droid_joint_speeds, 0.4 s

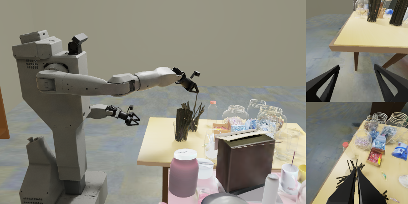R joints -91 -15 91 61 -110 -34 -28, 866 95 294, 70 33 -63, 39 -92 -4, 5. L joints -31 3 2 -125 5 27 -1, 446 239 -5, 93 0 -38, 1 -100 2, 89. Torso joints -450. Base. Camera 732 -1734 881, -8 94 -34, 100 9 0

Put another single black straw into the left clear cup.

[0.18, -0.01, -0.01, 0.02, 0.11, 0.08, 0.00, 0.97, 0.00, 0.00, 0.00, 0.00, 0.00, 0.00, 0.00, 0.01, 0.000, 0.000, 0.000, 0.000]
